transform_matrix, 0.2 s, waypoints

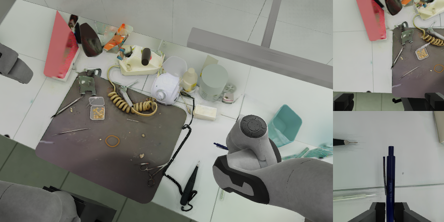R 427 -154 84, 2 -2 -100, 100 1 2, 9. L 308 553 337, 4 0 -100, 3 -100 0, 78. Camera 112 -33 1105, 33 14 -93, 39 -92 0
right matrix: -0.007 1.000 0.016 0.427 1.000 0.007 -0.017 -0.154 -0.017 0.015 -1.000 0.084; gripper: 0.009
left matrix: 0.999 0.035 0.039 0.308 0.035 -0.999 0.002 0.553 0.039 -0.001 -0.999 0.337; gripper: 0.078

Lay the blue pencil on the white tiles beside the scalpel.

right matrix: -0.052 0.999 0.001 0.442 0.999 0.052 0.001 -0.175 0.001 0.001 -1.000 0.063; gripper: 0.007
